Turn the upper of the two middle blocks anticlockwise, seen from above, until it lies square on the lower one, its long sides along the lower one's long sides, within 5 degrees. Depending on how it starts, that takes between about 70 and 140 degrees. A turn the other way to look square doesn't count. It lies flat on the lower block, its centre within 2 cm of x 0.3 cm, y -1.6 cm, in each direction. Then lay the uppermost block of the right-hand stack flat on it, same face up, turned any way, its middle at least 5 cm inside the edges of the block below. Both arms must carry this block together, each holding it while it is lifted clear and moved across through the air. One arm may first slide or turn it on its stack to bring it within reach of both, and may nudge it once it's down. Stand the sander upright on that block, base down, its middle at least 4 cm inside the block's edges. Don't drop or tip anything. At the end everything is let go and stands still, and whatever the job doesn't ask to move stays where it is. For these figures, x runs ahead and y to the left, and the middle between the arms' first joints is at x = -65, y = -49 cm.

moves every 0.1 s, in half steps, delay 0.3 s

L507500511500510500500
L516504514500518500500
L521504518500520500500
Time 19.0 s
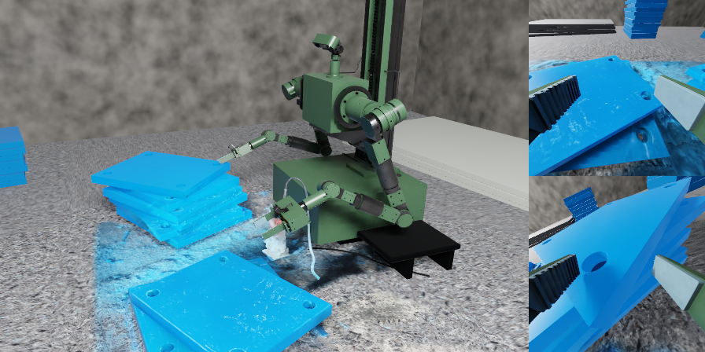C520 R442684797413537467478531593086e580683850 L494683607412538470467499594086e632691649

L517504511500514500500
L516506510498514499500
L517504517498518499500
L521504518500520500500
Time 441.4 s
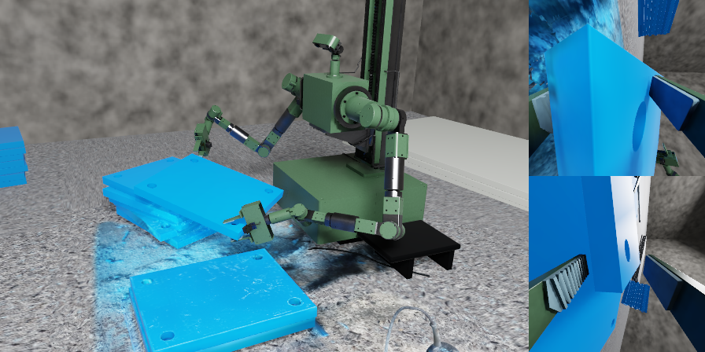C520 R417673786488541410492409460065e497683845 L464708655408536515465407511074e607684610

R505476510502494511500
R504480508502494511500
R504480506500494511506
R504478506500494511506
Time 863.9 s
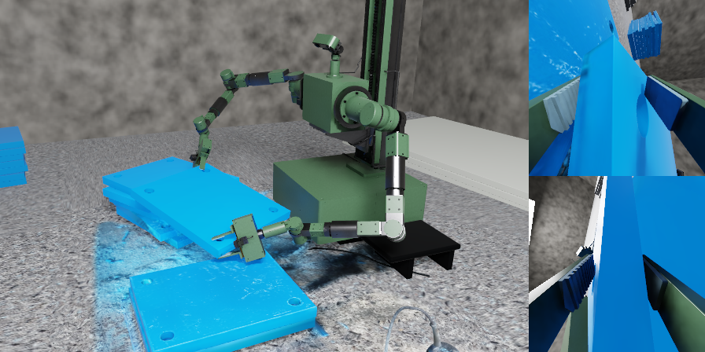C520 R426680746503539408459585534049e454602874 L456705615405531498469408525064e606676596

R501496498
R501496496 L499496502
R503496497 L499496502
R503498499 L499496502
L499496502
R503496499 L499496502
R501496498 L497496501
R501496498 L499496502
R504496495 L500496500
R505496493 L501496498
R505496493 L503496497
R505496491 L503496497
R507496492 L503496497
R507496492 L501496496
R504496495 L501496498
R501496496
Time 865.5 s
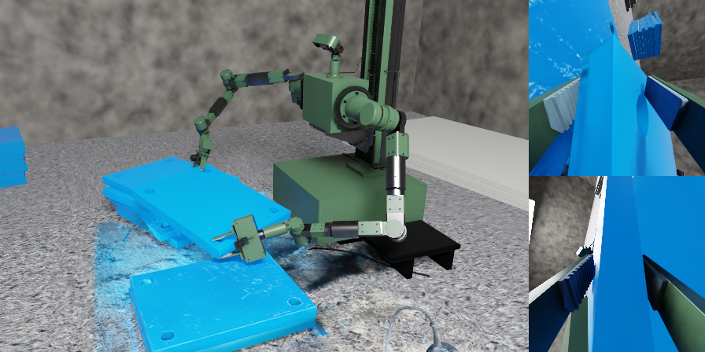C520 R426680745503539408459584535049e454602873 L456705614405531498469408525064e607676596

R503496499
R503496499 L499496502
R503496499 L499496502
R503496497 L499496502
R501498496
L499496502
R503496499 L499496502
R503496499 L499496502
R501496498 L499496502
R501496498 L499496502
R503496499 L499496502
R504496495 L500496500
R505496493 L501496498
R505496493 L503496497
R505498493 L503496497
R507496492 L503496497
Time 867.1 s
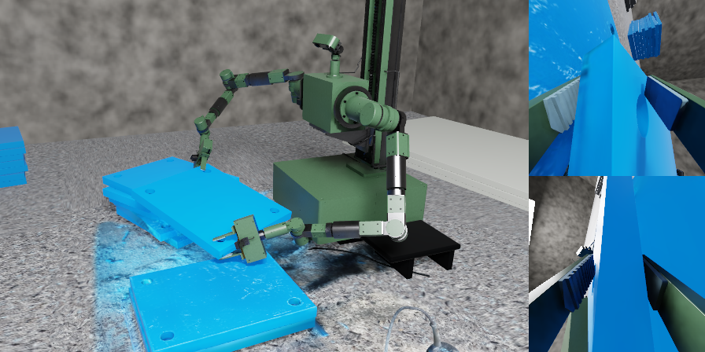C520 R427680744503539408459585534049e454602873 L457704613405531498469408525064e608676595

R507496492 L503496497
R504496495 L501496498
R501496496
R501496496
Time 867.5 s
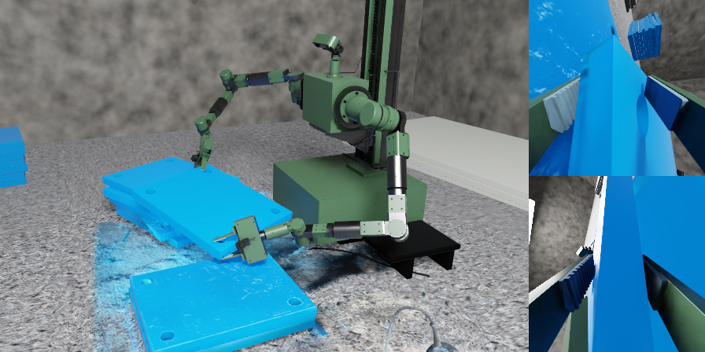C520 R428680743503539408459585534049e454603872 L458704612405531498469408525064e608675595

R503498499
hold
R503496499
R501496496
R501496496
R503496499
R503496499
R501496498 L499496502
R501496498
R503496499 L499496502
R504496495 L500496500
R505496493 L501496496
R505496491 L504496495
R507496492 L503496497
R507498494 L503496497
R505496493 L501496496
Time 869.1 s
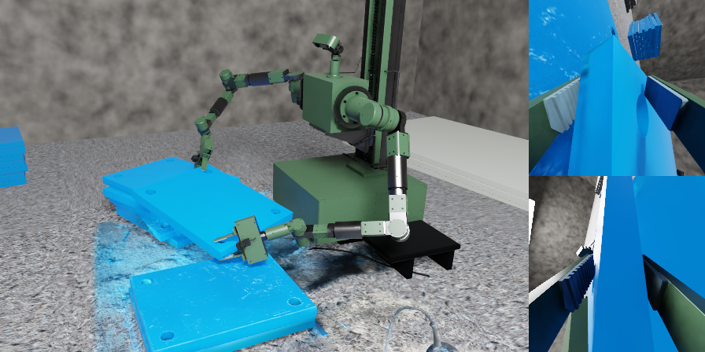C520 R428680742503539408459585534049e453603872 L458704611405531498469408525064e609675594

R504496495
R503496497
R503496497
R503498499
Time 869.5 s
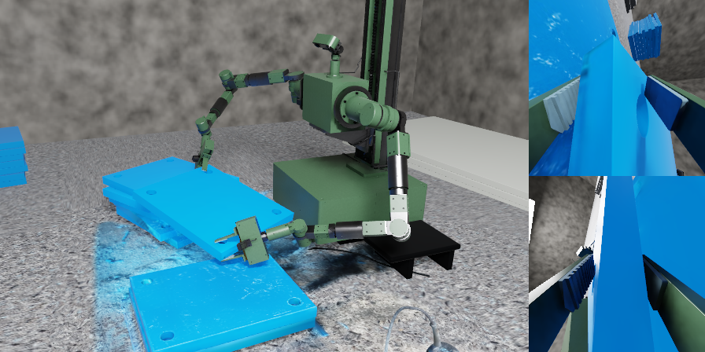C520 R429680741503539408459585534049e453603871 L459704610405531498469408525064e610675594

R501498498
R501496496
R503496499
R503496499
R503496497
R503496497
R503498499
hold
R501496498
R504496495 L503498499
R505496493 L503498497
R505496491 L503496497
R507498492 L503496497
R507498492 L502496494
R507496492 L503496497
R504496495 L503496499
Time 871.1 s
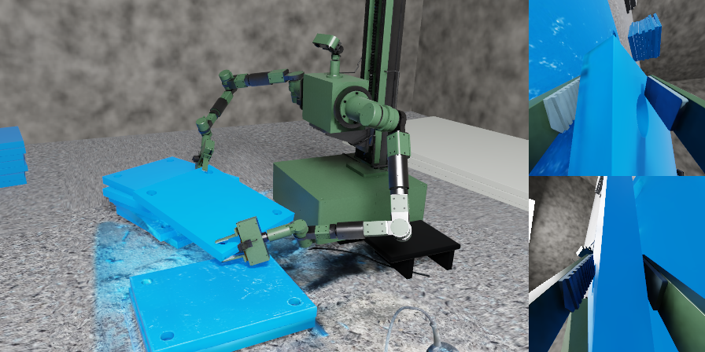C520 R429680740503539408459585534049e453603871 L460704609405531498469408525064e611674594

R503496497
R503496499 L499496502
R501496498
R503498499
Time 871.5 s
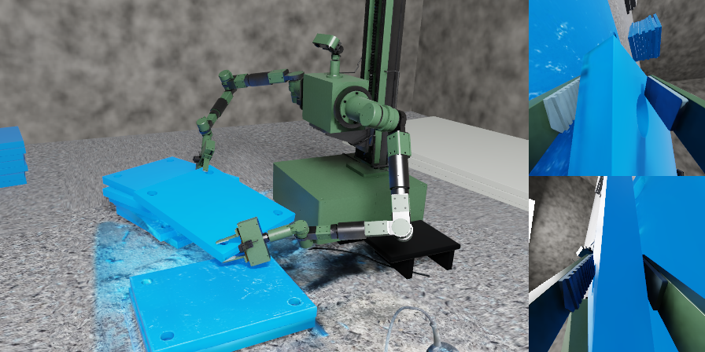C520 R430680739503539408459585534049e452603870 L460704608405531498469408525064e612674593

R503496499
R503496499
R503496497
R503498497
R501498498
L499496502
R503496499 L497496501
R503496499 L497496501
R504496495 L500496500
R505496493 L503496497
R505496491 L504498495
R507498492 L503498497
R507498492 L503496497
R507496494 L502496494
R504496495 L501496498
R501496496 L499496502e504506508
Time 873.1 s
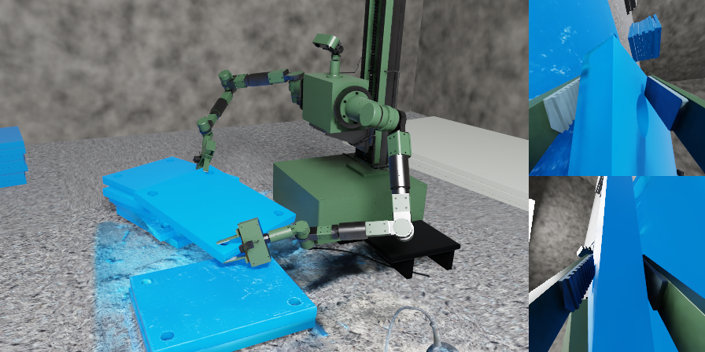C520 R431680738503539408459585534049e452603870 L461704607405531498469408525064e612674593

R503498497
R503498499
R503496499
R503496499
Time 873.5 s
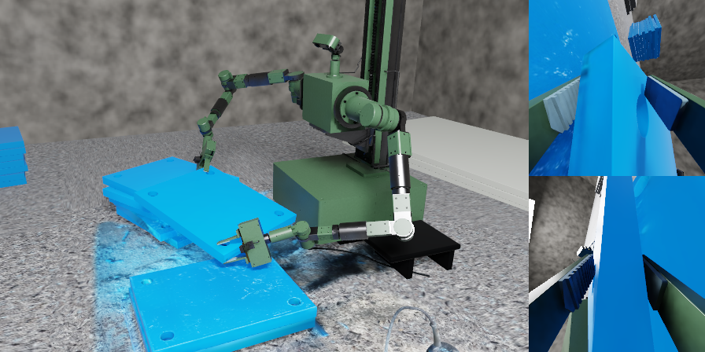C520 R431680738503539408459585534049e452603869 L461704607405531498469408525064e613674593

R503496499 L499496502
R503496499 L499496502
R501498496 L499496502
R503498497
R503496499
R501496498 L499496502
R503496499 L499496502
R504496495 L501496498
R505496493 L501496496
R507496492 L503496497
R507498492 L503496497
R507498492 L504498495
R507498492 L504496495
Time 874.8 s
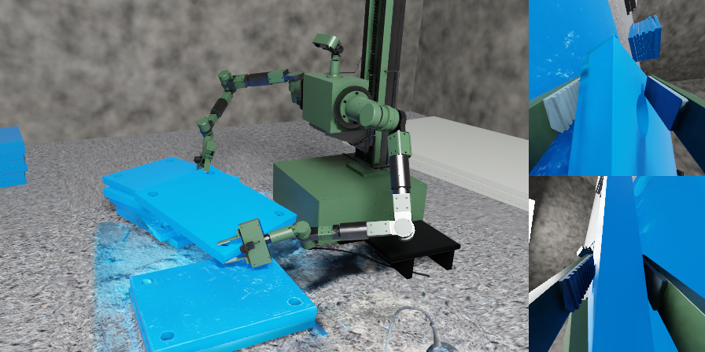C520 R432680737503539408459585534049e452603869 L462704606405531498469408525064e613674593

R504496495 L501496498
R503496497
R503496499 L499496502
R503496499 L499496502
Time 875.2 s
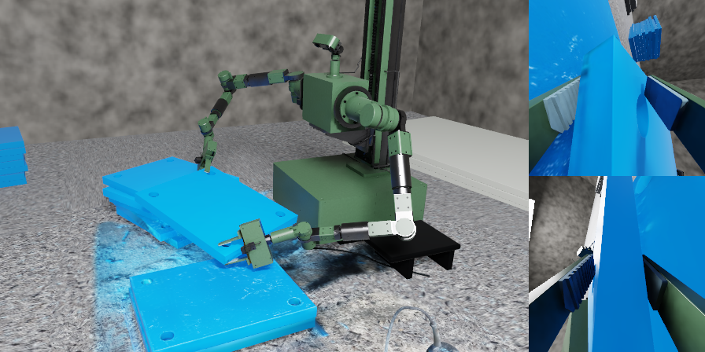C520 R432680736503539408459585534049e452603868 L462704605405531498469408525064e614674593

R503496499 L499496502
hold
L499496502
hold
L499496502
L499496502
L499496502
R501498498
R501498498
R504498495 L501496498
R505496493 L501496496
R507496492 L501496496
R507496492 L503496497
R507496492 L504498495
R507498494 L504498495
R504498495 L501496498
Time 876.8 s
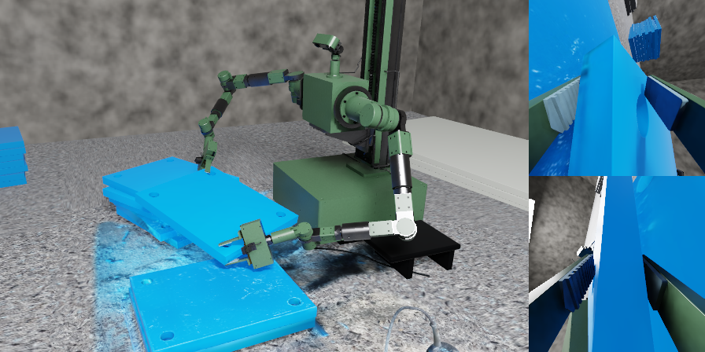C520 R433680735503539408459585534049e451603868 L463704604405531498469408525064e615673593

R503496497
R501496498 L499496502
R501496498 L499496502
R503496499 L499496502
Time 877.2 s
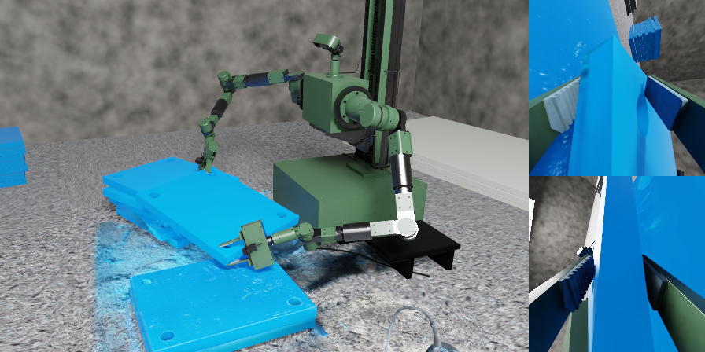C520 R434680734503539408459585534049e451604867 L464704603405531498469408525064e616673592

R503498499 L499496502
R503498497 L499496502
R503496497
R503496499
L499496502
R501496498 L499496502
L499496502
R503498499
R504498495 L501496498
R505496493 L501496496
R507496492 L501496496
R507496492 L504496495
R507496492 L504498495
R507498494 L503498497
R504498495 L501496498
R503496497
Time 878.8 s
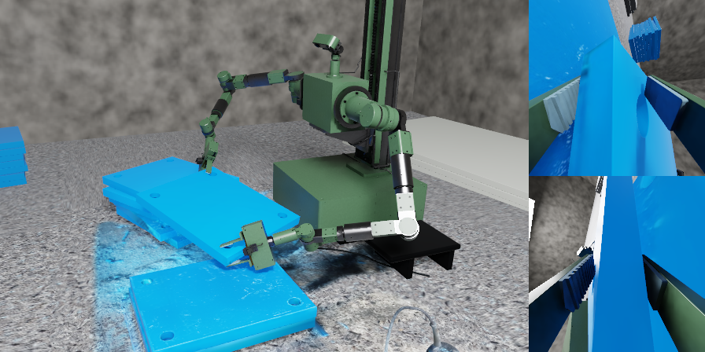C520 R435680733503539408459585534049e451604866 L465704601405531498469408525064e616672592

R503496499 L499496502
R503496499 L499496502
R503498499 L499496502
R501498496 L499496502
R501496498 L499496502
R503496499 L499496502
R503496499 L499496502
R503496499
hold
R501498498
R501498496
R504496495 L501496498
R507496494 L501496496
R507496492 L503498497
R507498492 L504498495
R507496492 L504496495
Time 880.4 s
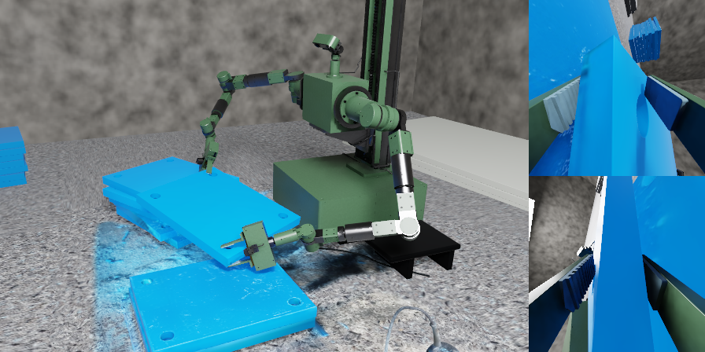C520 R435680732503539408459585534048e450604866 L465704601405531498469408525064e617672592

R507496494 L503496497
R504498495
R503496497
R503496497
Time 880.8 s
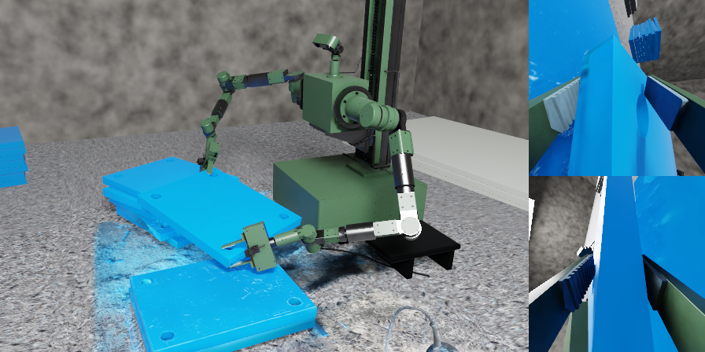C520 R436680731503539408459585534048e450604865 L466704599405531498469408525064e618672591

R503498499
R503498499
R501496498
R501496498
R503498497
R503498499
R503496499 L497496501
R503496499
R503496499
R503498499
R504498495 L501496498
R505496493 L504496495
R505496491 L504496495
R507496492 L503496497
R507498492 L503498497
R507498492 L501498496
